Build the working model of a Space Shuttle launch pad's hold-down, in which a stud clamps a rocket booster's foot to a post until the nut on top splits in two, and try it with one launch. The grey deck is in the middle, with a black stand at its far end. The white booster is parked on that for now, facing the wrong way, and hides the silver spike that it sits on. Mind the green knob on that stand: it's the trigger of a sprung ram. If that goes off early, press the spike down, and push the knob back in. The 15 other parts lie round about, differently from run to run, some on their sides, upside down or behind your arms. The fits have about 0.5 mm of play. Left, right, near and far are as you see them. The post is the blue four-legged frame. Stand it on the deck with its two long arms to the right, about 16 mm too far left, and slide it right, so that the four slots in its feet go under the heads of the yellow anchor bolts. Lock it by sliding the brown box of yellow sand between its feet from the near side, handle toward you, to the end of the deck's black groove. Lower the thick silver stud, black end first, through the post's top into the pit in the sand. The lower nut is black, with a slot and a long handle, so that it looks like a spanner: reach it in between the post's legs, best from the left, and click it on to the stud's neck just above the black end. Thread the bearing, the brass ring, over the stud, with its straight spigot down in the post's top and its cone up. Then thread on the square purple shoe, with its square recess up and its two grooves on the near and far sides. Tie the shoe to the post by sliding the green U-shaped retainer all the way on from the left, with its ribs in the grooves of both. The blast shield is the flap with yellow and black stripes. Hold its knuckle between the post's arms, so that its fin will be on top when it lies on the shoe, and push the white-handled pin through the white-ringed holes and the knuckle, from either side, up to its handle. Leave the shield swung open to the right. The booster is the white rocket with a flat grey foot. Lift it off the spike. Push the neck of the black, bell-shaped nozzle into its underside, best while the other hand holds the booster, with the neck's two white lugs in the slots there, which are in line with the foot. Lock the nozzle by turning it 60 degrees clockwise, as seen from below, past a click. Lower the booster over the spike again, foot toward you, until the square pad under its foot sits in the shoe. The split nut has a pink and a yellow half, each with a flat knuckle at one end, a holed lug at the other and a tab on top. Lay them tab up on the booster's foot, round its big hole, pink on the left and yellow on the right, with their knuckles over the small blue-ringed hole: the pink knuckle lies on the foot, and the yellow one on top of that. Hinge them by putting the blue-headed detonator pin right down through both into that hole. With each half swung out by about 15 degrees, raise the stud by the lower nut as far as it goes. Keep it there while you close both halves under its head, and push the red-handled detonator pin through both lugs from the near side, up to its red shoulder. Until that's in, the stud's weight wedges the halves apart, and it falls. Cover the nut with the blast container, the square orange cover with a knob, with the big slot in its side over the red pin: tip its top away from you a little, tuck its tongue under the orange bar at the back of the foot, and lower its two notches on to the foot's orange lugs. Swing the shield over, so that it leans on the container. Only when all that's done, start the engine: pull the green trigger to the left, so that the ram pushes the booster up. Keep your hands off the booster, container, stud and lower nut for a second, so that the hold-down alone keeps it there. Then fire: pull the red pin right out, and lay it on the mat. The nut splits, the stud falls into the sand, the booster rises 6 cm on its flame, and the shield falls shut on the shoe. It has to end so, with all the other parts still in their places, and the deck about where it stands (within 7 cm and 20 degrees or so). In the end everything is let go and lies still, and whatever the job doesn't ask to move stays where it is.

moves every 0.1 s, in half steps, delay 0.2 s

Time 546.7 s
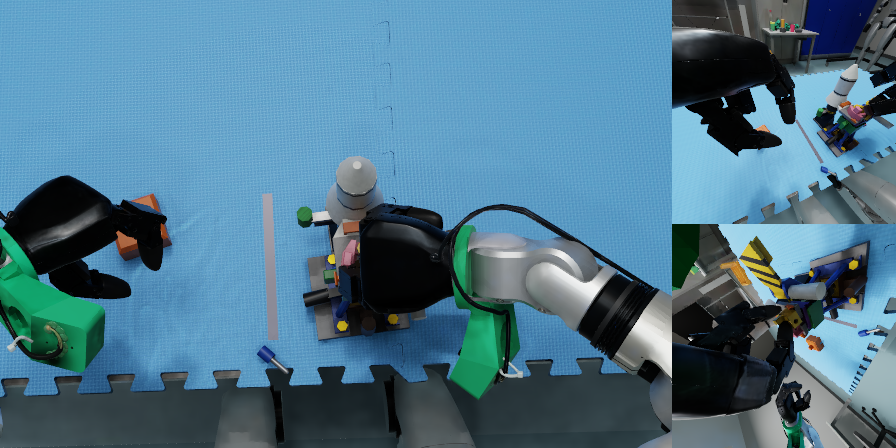C573 R510722310488588546405504469014e570680274 L453712304534593485427516433023e433680253

R496490502502500504505
R496490502502500502505
R498490504502500502505
R498490504502500502505
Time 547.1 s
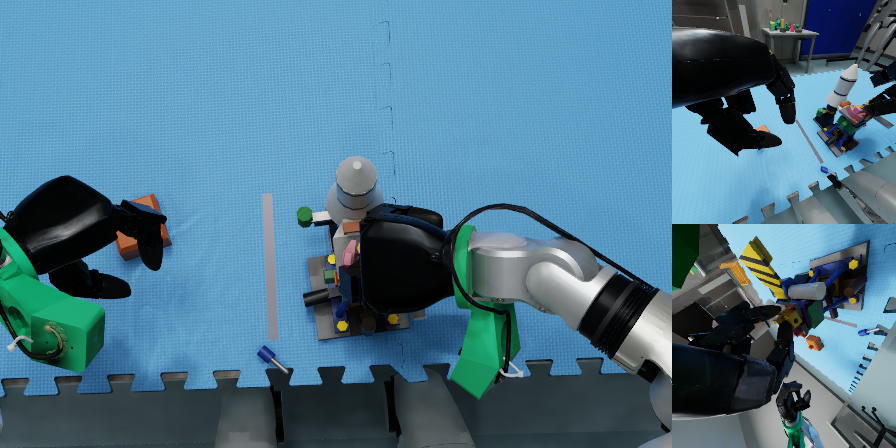C573 R510722310488588546405504469014e570680274 L453712304534593485427516433023e433680253

R496490502502500504505
R498490504502500504505
R498460498502500504505 L517518491507496511496
R501432492502500502505 L533538484512494521500
R501440490500500502505 L529536486510494521500
R511464489489508509505 L545542487512498521500
